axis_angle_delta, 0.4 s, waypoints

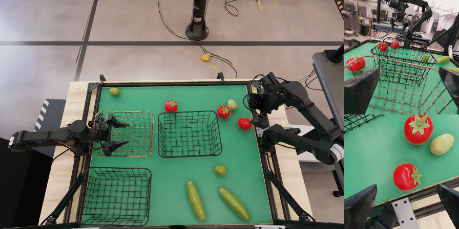R 101 -366 150, 6 26 -96, 94 -35 -4, 80. L 13 216 164, 5 -100 -7, -98 -6 17, 80. Camera -309 12 1033, 43 0 -90, -2 -100 -1

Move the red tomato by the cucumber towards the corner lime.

right position: 0.2 -1.1 -0.3; rotation: -0.90 -0.03 -0.44 4.1
left position: 0.0 0.0 0.0
